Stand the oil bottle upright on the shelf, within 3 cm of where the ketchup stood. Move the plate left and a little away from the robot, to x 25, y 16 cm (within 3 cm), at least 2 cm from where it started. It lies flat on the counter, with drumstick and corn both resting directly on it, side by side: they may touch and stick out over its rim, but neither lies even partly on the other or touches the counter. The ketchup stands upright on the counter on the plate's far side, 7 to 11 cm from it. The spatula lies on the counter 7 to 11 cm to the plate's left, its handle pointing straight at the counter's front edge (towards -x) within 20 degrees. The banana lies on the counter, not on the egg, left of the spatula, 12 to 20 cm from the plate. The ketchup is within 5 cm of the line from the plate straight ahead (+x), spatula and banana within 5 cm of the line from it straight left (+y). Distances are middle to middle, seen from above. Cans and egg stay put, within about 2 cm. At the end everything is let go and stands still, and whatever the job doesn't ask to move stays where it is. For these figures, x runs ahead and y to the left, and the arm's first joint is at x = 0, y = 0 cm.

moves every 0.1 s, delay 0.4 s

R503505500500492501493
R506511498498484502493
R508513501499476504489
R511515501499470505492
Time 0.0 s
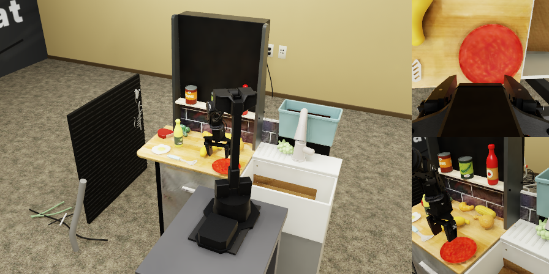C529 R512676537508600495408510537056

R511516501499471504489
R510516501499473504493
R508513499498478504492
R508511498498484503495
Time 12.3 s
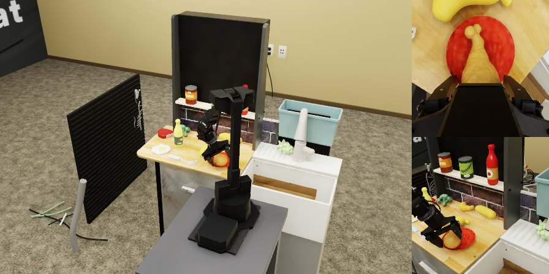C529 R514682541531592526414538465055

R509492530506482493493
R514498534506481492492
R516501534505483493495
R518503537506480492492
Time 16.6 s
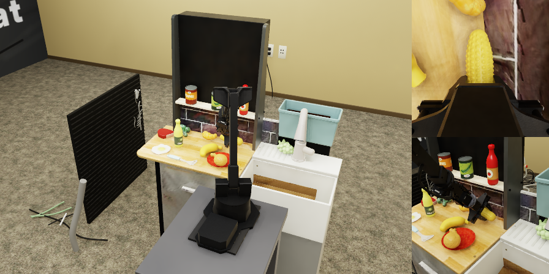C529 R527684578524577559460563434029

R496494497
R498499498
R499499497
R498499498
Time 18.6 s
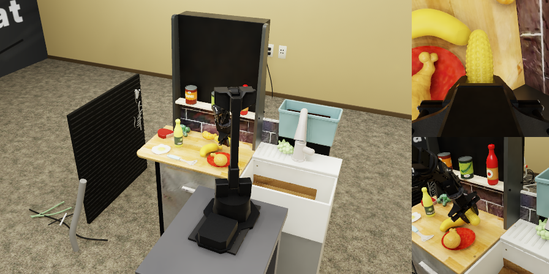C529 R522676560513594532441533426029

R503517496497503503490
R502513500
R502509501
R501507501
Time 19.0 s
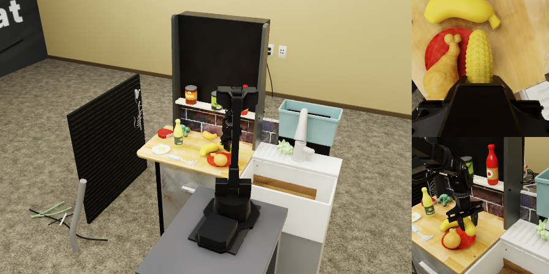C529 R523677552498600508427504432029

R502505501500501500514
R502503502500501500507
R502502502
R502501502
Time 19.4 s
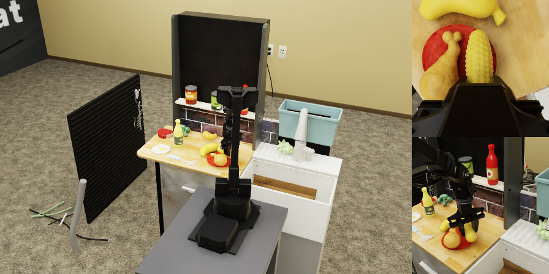C529 R523681551496600504426500433029

R502501502
R502501502
R501501501
hold
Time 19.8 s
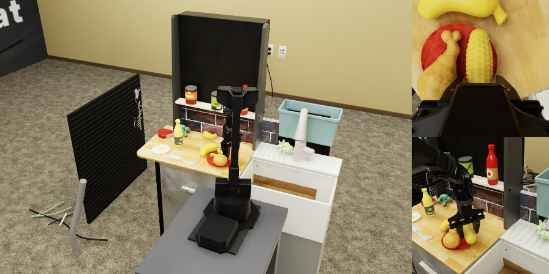C529 R523682550496600504426499433036

hold
hold
hold
R502489501
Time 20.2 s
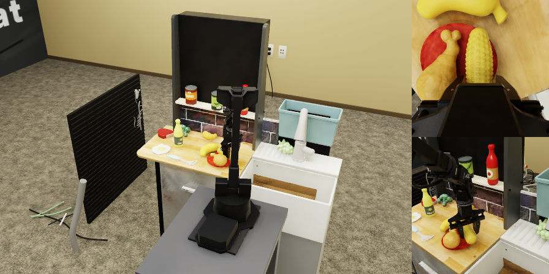C529 R523683550496600504426499433036

R503477503501500500500
R503462502503505499500
R503450505507510499500
R503446511515520499500
R502447517522529499500
R503449516523531498500
R501450516522531499500
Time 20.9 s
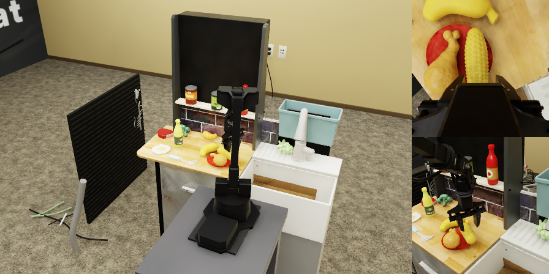C529 R524674551496600506422500437036

R499454514520529499495
R499455513520527499495
R498459513518527499500
R499461513517527498500
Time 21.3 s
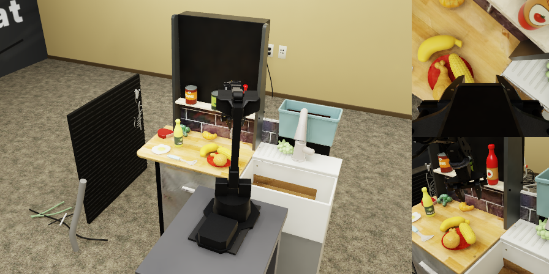C529 R526656556503596529404511474036

R499463514516525498500
R499465515516525499500
R504475517512520499500
R507485519508514499500
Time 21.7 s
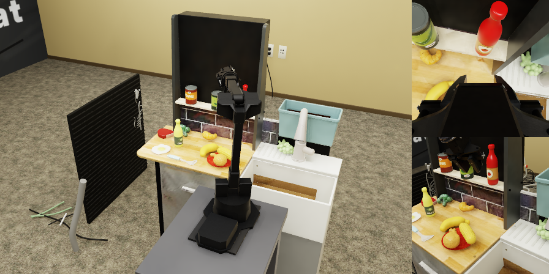C529 R528639562522584549403512523032

R506495516504507499500
R503501513501500500500
R502501507
R502499502
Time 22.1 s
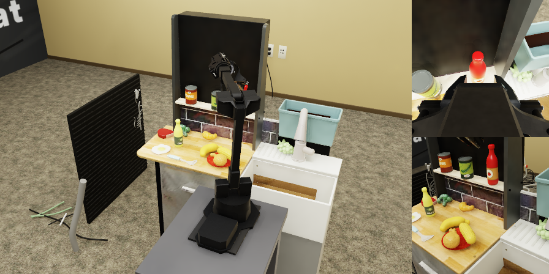C529 R529624569543570557420501560032

hold
hold
hold
hold
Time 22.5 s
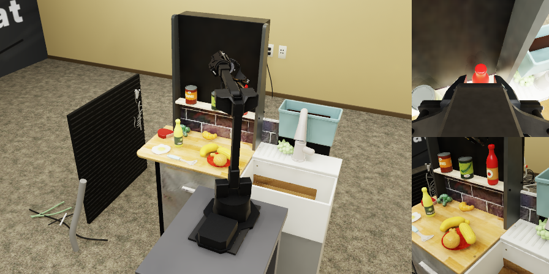C529 R531624573545569556422500563032

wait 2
R505509505
R510519509498500500500
R511521509497501500500
R510517508
R506513505
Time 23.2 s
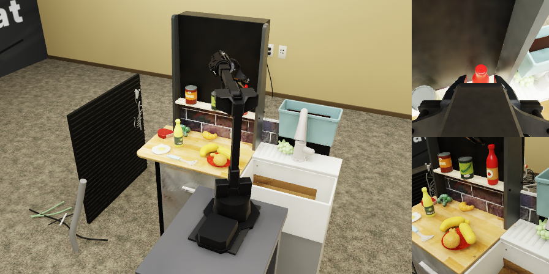C529 R531624574545569557422499562032

R505510503
R504509502
R503507501
R502505500499500500468
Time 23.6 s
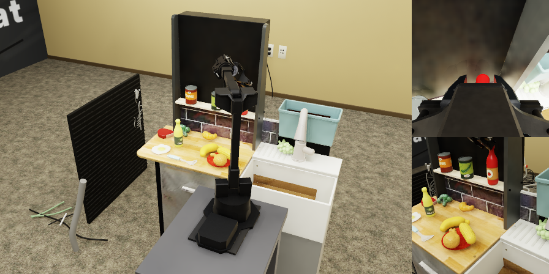C529 R534629578545569557422499562032

R501504500499500500468
R500503499499500500482
R500504498499500500484
R500504498499500500484
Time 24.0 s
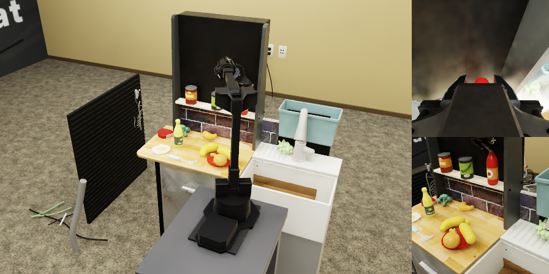C529 R535630579545569557422499562025

R501504499498500499484
R499495497499500500490
R497485495500500500490
R496487493
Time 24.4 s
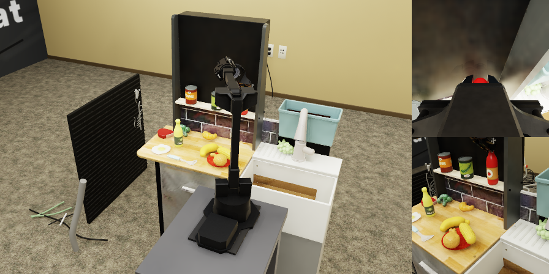C529 R535630579545569557422499562016

R496494491499501500490
R494493488
R493491485501501499490
R490493481
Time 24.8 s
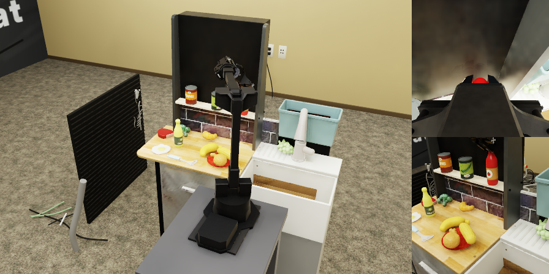C529 R536630579545570556422500562016

R489494479
R493495486
R496495494
R498496498
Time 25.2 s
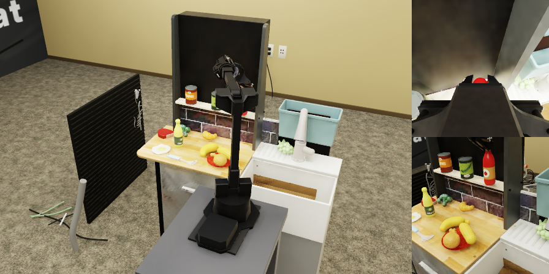C529 R534628574545570555422501563016

R498497498
R498497498
R498496498
R498497499
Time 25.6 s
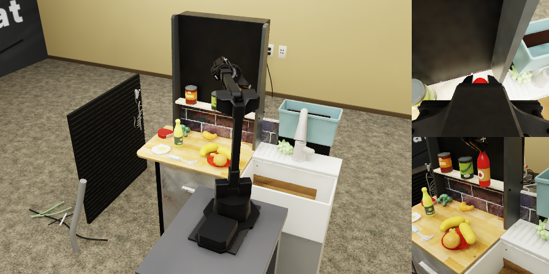C529 R532628570545570556422500562016

hold
hold
hold
R495511500501497500490
R490523501501493501490
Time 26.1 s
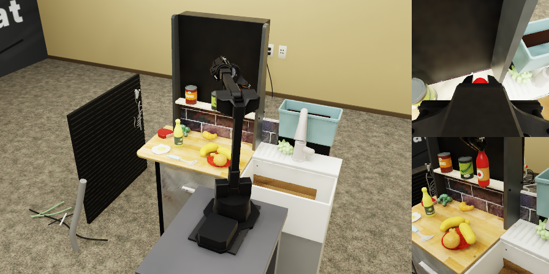C529 R532627570545570556422501563016

R487536502500490500490
R486543502499490500490
R486546501498489500490
R487547501499489500490
R491544501499493500490
R494541500498496500490
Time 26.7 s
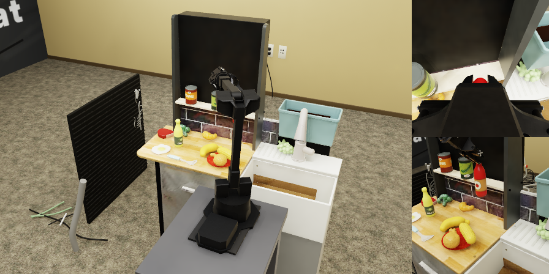C529 R528637570540569560417500556016

R497530501
R500524500
R502516501
R502513500
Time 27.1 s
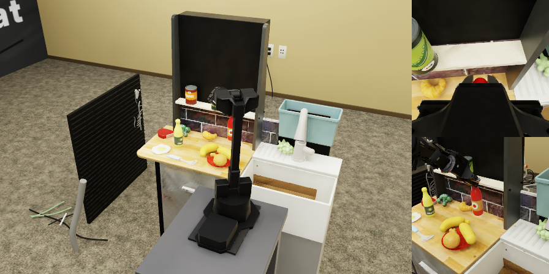C529 R524654570534569564411500546016

R501510501
R501508501
R501505501500501501518
R501504500500500501518
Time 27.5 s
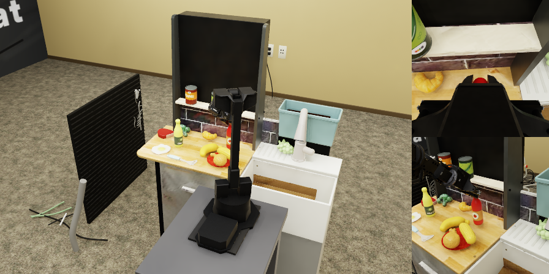C529 R524661570533569564410501545016

R502503500500500500515
R502503501
R501503500
R501503500
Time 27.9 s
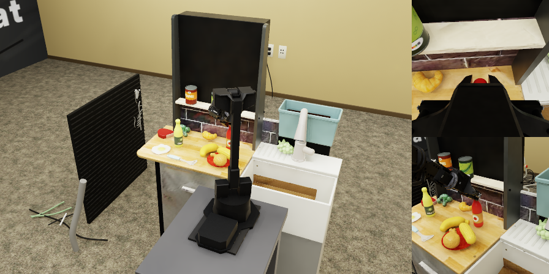C529 R524663570533569564411500545025

R501502500
hold
hold
hold
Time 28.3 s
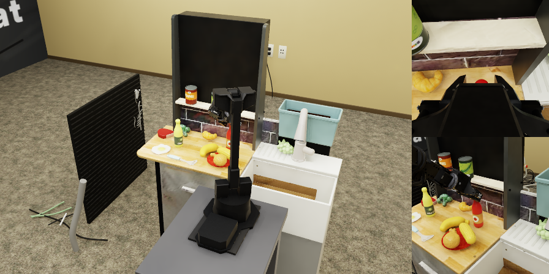C529 R524663570533569565411500545034

hold
R495490492
R490480483
R477476483503498499500
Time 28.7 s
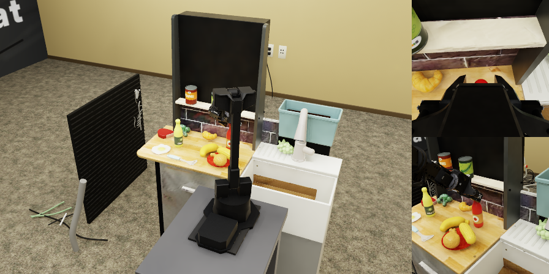C529 R524664570533569564411500545034

R465478486505496498500
R448488493505493497500
R437493500507491497500
R431495500507489497500
R431497499506489496500
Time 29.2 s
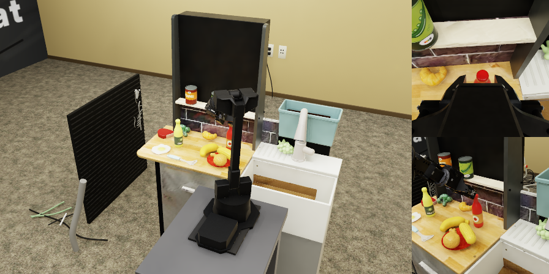C529 R519658565533568565411500545034

R436497499507490496500
R442497498506491497500
R455499499504493498500
R465499501504495498500
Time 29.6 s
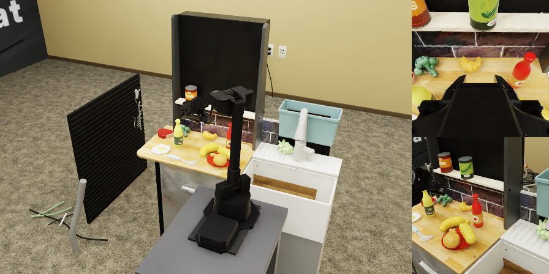C529 R496656563528561574407499536034

R479501505503497499500
R488503508
R494501506
R496498502
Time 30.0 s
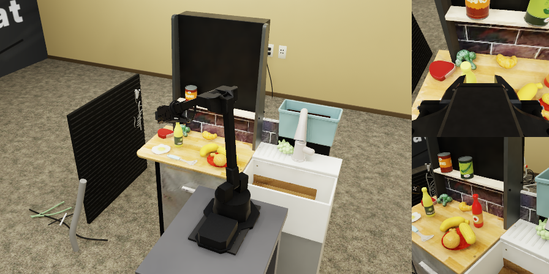C529 R476656563521555581403500525034

R498497500
R498497500
R498497500
R498498500
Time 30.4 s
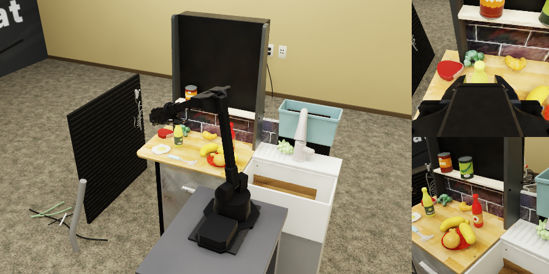C529 R472657565521553582403501523034

hold
hold
hold
hold
R503507511
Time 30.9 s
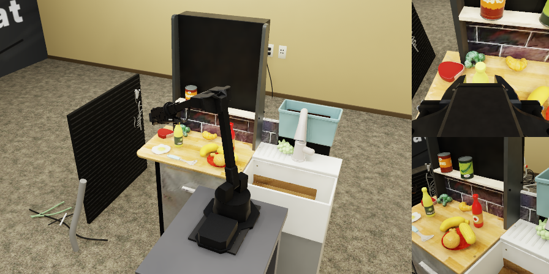C529 R472657565520553582403501524034

R507515523
R509519526
R511518524
R507512518
R505510513
R504506508
R503505505
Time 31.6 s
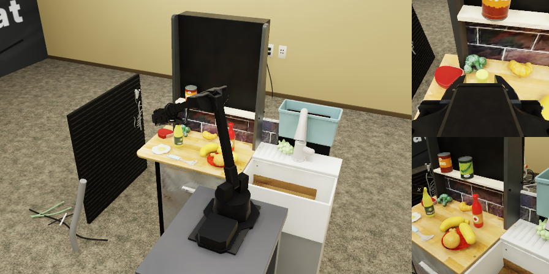C529 R473662573520552583403501523034

R502503503499500501466
R501501502499500501466
R502501501500500500480
R502501501500500500483
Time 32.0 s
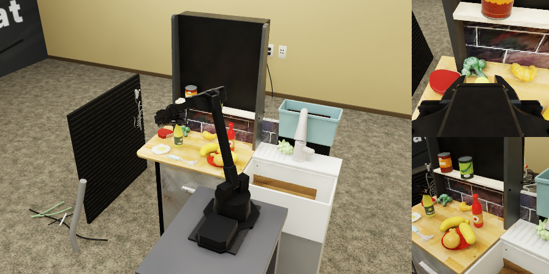C529 R475665577521552583403501523034

R502501501500500500483
R502502501499500500483
R501492498
R499482495
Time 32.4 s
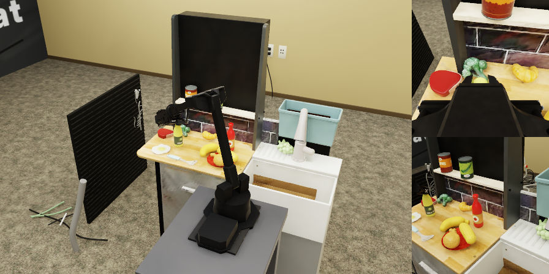C529 R475665578520552583403500523017

R499475496
R499469499
R499479499
R499490499
R499497498
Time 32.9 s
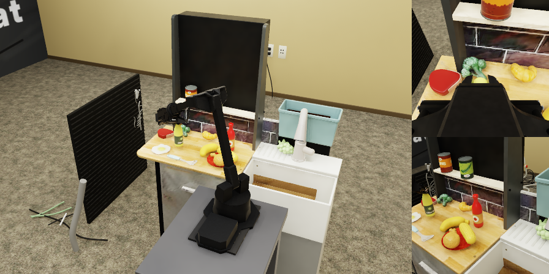C529 R475663577520554582403501523017

R499497498
R499497498
R499497498
R498498499
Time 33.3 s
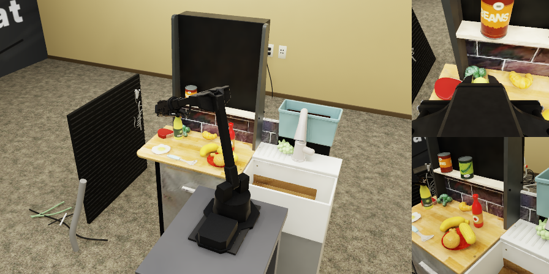C529 R475656577519553582403500523017

R498498499
hold
hold
hold
R508489498499501500490
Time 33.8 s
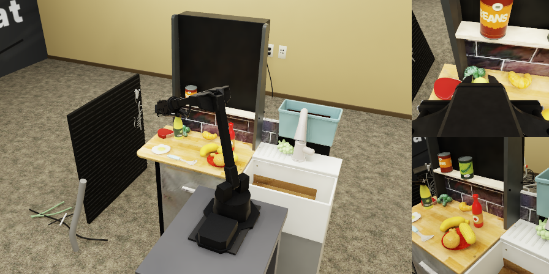C529 R475656577520553582403500523017

R516478496
R526459495501502501490
R535447495501504501490
R547453494501507501490
R552462492500509501490
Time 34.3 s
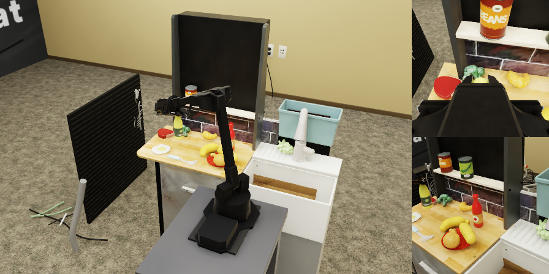C529 R475655576520554582403502523017

R560473492500512500490
R565481493500514501490
R566490494500515500490
R567495495501516500490
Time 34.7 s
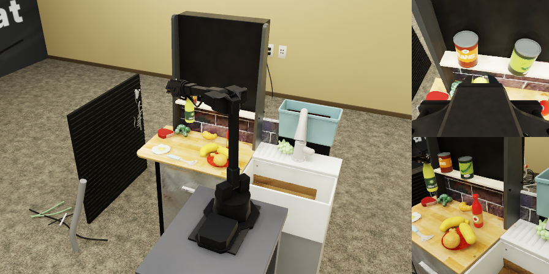C529 R489635574523554581404501527017

R558499501500513500490
R550501508499511501490
R534503517500506501490
R524504522501503500490
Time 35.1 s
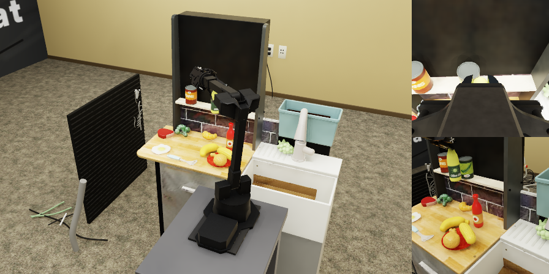C529 R513626572537553576410500544017

R515509521
R512509518500501499490
R508512511
R506515506500501500490
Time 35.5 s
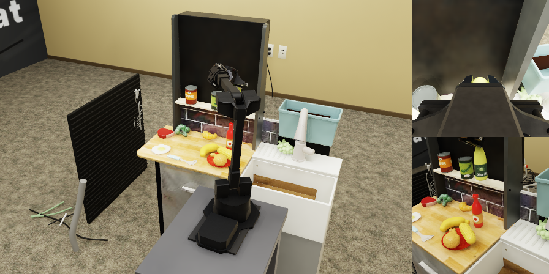C529 R530626575546553571416500555017

R505513503
R504511502
R504508501499500500518
R503505501499500500518
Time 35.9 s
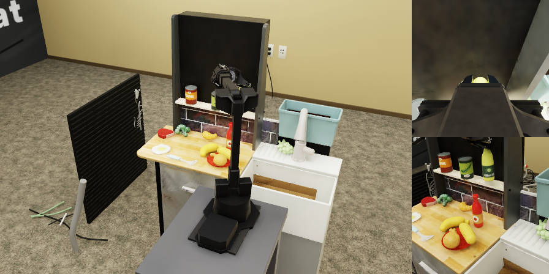C529 R533628581547553571416500555017

R504503501500500500515
R503504502
R503504502
R502505501
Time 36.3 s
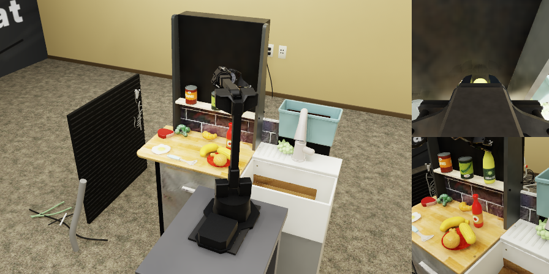C529 R533630581547553571417500555020

R502503500
R501501500
R500500500
hold
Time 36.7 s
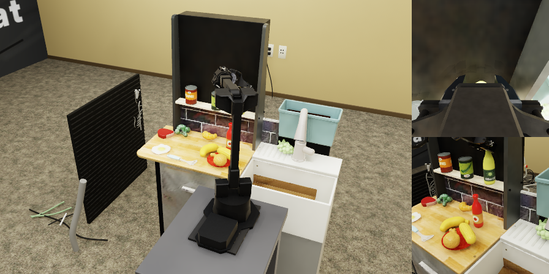C529 R534631581547553571417500555034

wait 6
R493493491
R487487481499501501500
R481491479497502504500
R477498481495502507500
R474521486488504512500
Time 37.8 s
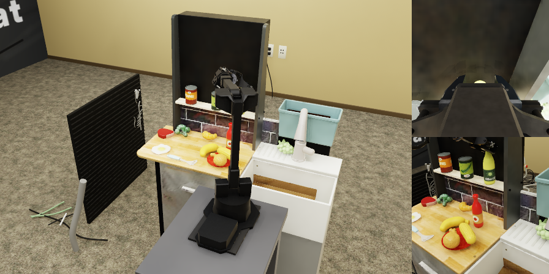C529 R534631581547553571417500555034

R472536491484507517500
R469545491480508520500
R468553490477509521500
R469552490477510521505
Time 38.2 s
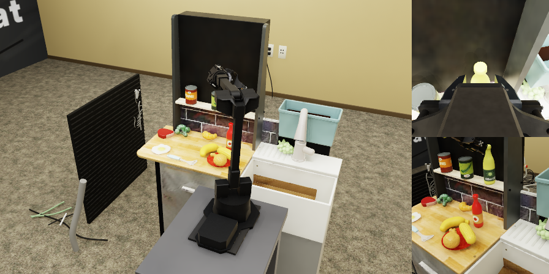C529 R528631574546561565419498559034

R471552491476510522505
R473548492478509520505
R476544492481508517500
R485534495487506513500
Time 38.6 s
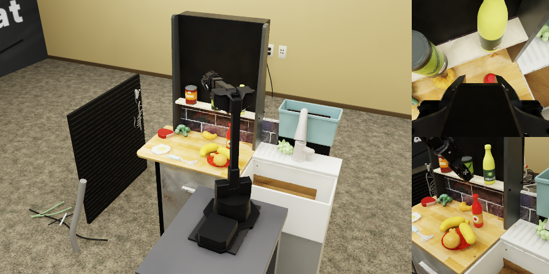C529 R517651569530588538428495569035

R489526498492504509500
R493518499495502505500
R497515497496501503500
R498508498
